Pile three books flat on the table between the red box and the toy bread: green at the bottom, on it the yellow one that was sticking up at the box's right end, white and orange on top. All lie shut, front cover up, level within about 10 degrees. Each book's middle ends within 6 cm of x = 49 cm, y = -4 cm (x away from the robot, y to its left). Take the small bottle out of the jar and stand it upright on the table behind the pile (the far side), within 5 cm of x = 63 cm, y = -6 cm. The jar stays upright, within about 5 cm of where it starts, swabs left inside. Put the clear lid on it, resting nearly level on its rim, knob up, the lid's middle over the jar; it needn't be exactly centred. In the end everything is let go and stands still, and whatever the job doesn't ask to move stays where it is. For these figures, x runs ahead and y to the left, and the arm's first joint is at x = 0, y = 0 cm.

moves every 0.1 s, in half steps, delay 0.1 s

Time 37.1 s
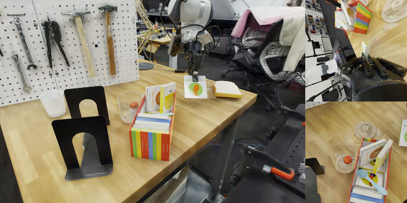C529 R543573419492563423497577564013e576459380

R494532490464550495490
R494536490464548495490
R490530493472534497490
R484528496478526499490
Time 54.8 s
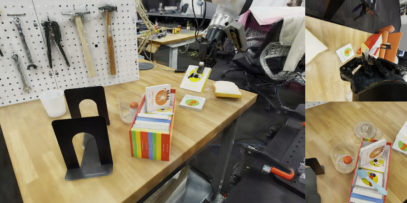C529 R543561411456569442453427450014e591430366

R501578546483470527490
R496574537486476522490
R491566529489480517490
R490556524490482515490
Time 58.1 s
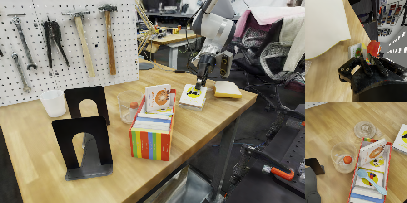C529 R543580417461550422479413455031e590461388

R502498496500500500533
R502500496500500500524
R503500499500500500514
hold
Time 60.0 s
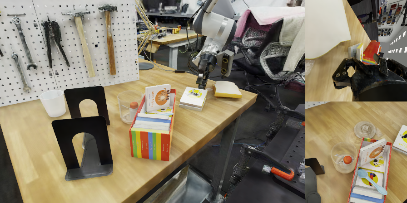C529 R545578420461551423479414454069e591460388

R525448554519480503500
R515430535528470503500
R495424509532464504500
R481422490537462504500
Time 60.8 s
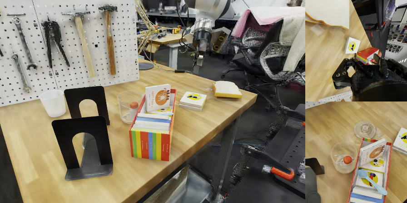C529 R542561424479570431499430429069e587445378

R441486441543462505500
R439488440543462505500
R436488441542462506500
R437488444542462506500
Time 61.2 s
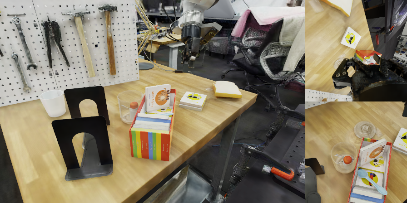C529 R529559414490583445518448417069e583433365

R436488446542462506500
R436488450542462506500
R433488451542464506500
R438490455539466507500
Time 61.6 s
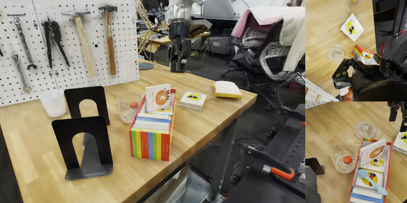C529 R518557406497592462536465414069e581426355

R453492466531474505500
R460496474525482504500
R466500482519488503500
R468502488515492501500
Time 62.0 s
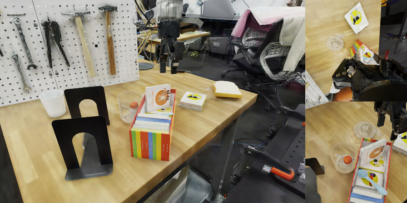C529 R511556400499596472548476415069e581423349

R471502491512496502500
R472502494511498501500
R475502496509500500500
R477502497509500500500
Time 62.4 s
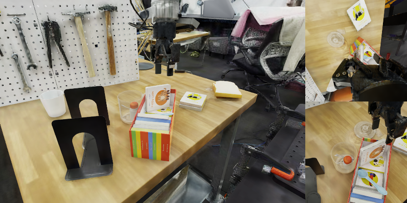C529 R507556397499597476552481417069e580423347

R477502497509500500500
R475502496509500500500
R477502497509502500500
R482504500506502501500
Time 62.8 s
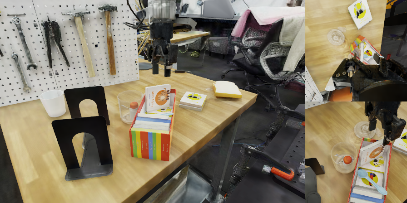C529 R505556396499598478554482417069e579423347

R486504504506504501500
R492504507504504500500
R492502507504504500500
R492502507504504500500
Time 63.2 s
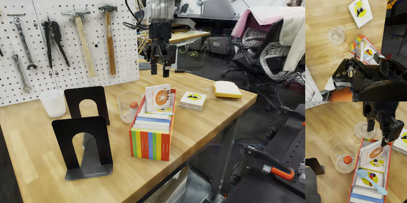C529 R504556395499598479554483418069e579423346

R492502507504504500500
R493502505
R495504504
R498504504
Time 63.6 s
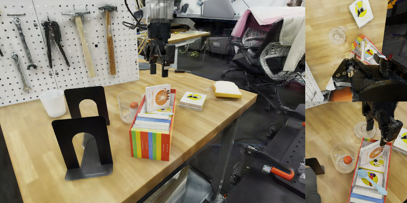C529 R503556396499598481553484416069e579423346

R501504503
R501504503
hold
hold
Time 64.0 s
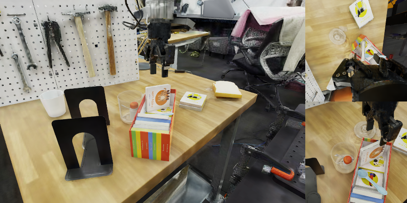C529 R503557396498598481552485416069e579423346

hold
hold
hold
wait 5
R497520496500500500474
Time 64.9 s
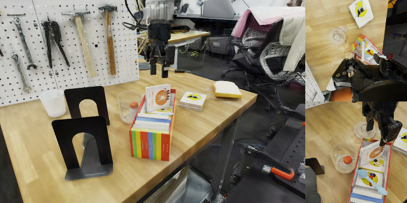C529 R503557396498598481552484416069e579423347

R497536494501498503474
R498546492501498503478
R499548488499498502488
R501542489
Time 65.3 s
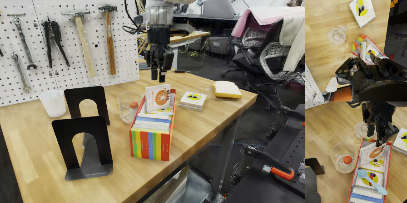C529 R503562395498598482552485416043e577425348

R500534491
R502526492
R501520494500498504500
R499518493
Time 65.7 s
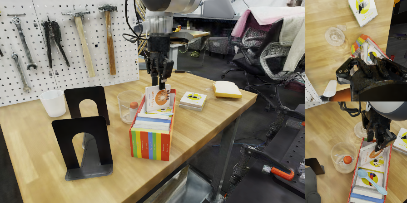C529 R503567395499598482552485416043e575426349

R500518491
R501518489
R502514492
R503508495
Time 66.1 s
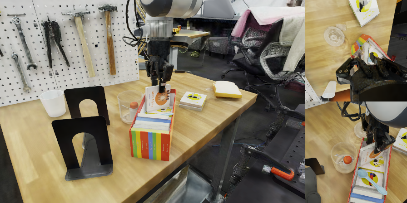C529 R503569394498598483553486416043e574427350

R503502495
R502500496
R502498496
R500498496
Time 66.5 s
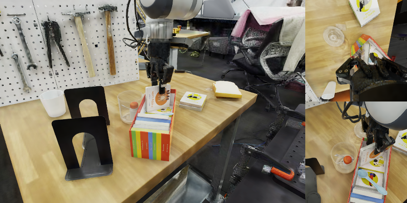C529 R503570394498598483553486416043e574428350

R500498496
R500498496
R500498496
R500496496
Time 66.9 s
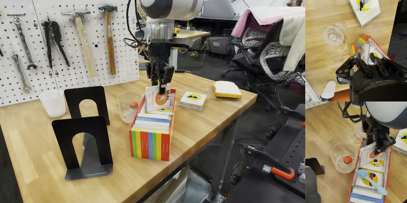C529 R503570394497598482554486417043e574428350

R501496498
R501496498
R502496501
R502496501500500500460
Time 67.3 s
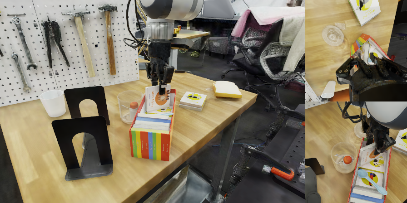C529 R503571393497598481554486417043e574428350

R502496501500500500460
R501496498500500500461
R501498498500500500472
R501498498500500500482
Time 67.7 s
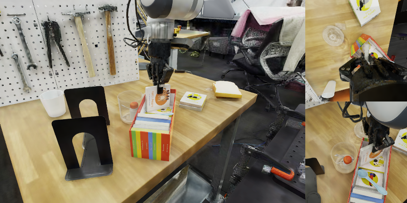C529 R503570394497598482553486417017e574428350

R500500500500500500486
R500500500500500500487
R500500500500500500487
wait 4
R500482500
R499462502
R500432500
R501406498
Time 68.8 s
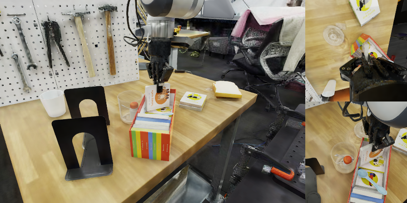C529 R503568394496598482554487417014e575426349

R503386499
R505376498
R507410499
R510446498
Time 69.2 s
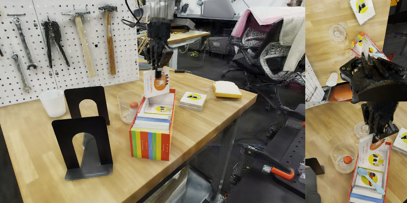C529 R501554394494598482555488417014e581421345

R512482499499504493490
R514502499499504493490
R513508500499504493490
R511506501499502493490
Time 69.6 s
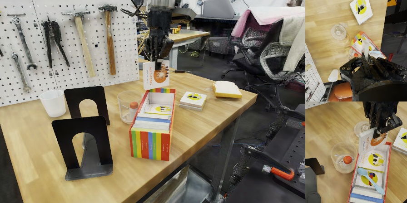C529 R502549393494598481554488417014e583419343

R507502504499502493490
R504500505
R501500507
R496498507
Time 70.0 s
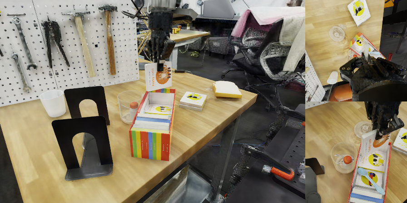C529 R503549393496598481553486416014e584419343

R494498506
R494500506
R495502504
R496504503
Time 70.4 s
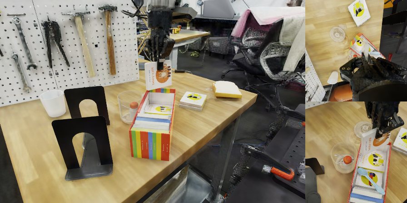C529 R503548394497598481553486416014e583419343

R497506501
R498506499
hold
hold
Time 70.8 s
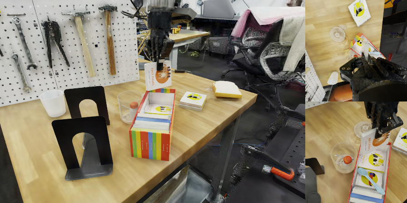C529 R503549394497598481553485416014e583419343

hold
hold
R517496511499510497490
R533496522496520495490
R557494537491532491490
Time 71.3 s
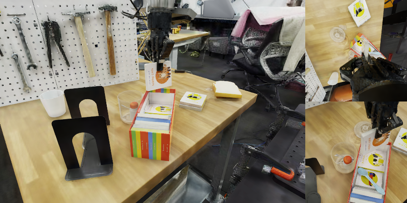C529 R504549394497598481551485416014e583419344

R575492547489542487490
R560490536490534490490
R561490535487538491490
R562490533485542490490
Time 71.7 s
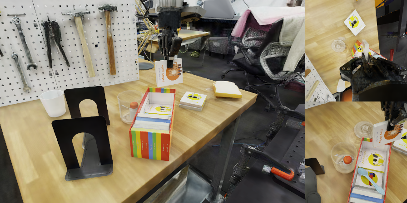C529 R513549402500597478535479409014e585419346

R545492522488534493490
R548500525482536495490
R548508525475540496490
R551518527467546498490
